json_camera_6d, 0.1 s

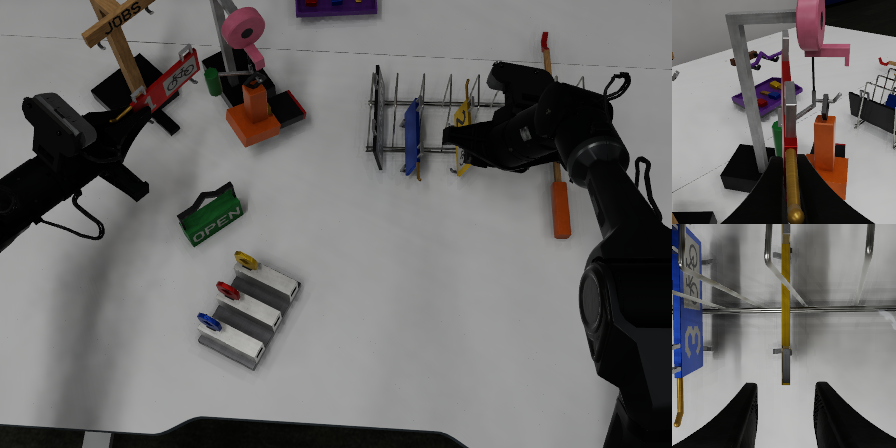R 196 -93 985, -25 9 96, 96 13 23, 28. L -235 -131 873, 62 -62 48, 75 63 -17, 5. Camera 954, 0 -40 -92
{"right": {"position": [0.196, -0.093, 0.985], "rotation": [0.102, -0.987, 0.121, 0.964, 0.128, 0.233], "gripper": 0.028}, "left": {"position": [-0.235, -0.131, 0.873], "rotation": [0.201, -0.466, -0.862, 0.755, 0.635, -0.167], "gripper": 0.005}}

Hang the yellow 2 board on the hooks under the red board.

{"right": {"position": [0.199, -0.093, 0.985], "rotation": [0.101, -0.987, 0.121, 0.965, 0.127, 0.230], "gripper": 0.028}, "left": {"position": [-0.259, -0.153, 0.894], "rotation": [0.176, -0.515, -0.839, 0.735, 0.636, -0.236], "gripper": 0.000}}
